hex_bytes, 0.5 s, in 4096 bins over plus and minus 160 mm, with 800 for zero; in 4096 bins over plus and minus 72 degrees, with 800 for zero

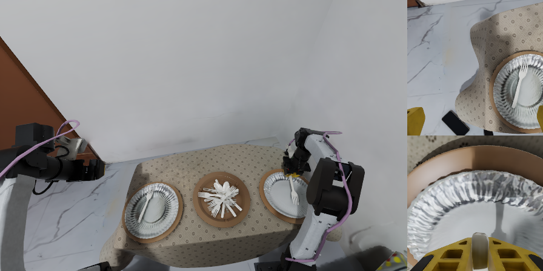R 387 716 418, -3 100 -5, 99 2 -15, 10. L -403 492 305, -4 88 46, 100 1 8, 94. Camera 795, -1 73 69, 100 2 0

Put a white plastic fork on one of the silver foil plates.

84899C9BC7F87F3829F13800800800800800800000
